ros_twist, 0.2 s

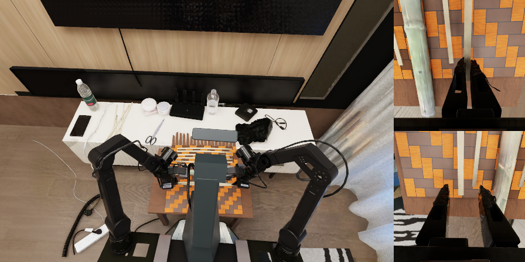R 219 -130 125, -2 38 -93, 100 4 0, 29. L 206 138 86, 1 -37 -93, -100 -1 -1, 7. Camera -147 26 1049, 56 3 -83, 6 -100 1

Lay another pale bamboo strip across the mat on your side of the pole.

right_twist: {linear: {x: -0.008, y: 0.002, z: -0.078}, angular: {x: 0.04, y: -0.01, z: 0.09}}
right_gripper: {position: 0.022}
left_twist: {linear: {x: 0.004, y: -0.002, z: 0.002}, angular: {x: 0.02, y: 0.03, z: -0.02}}
left_gripper: {position: 0.000}
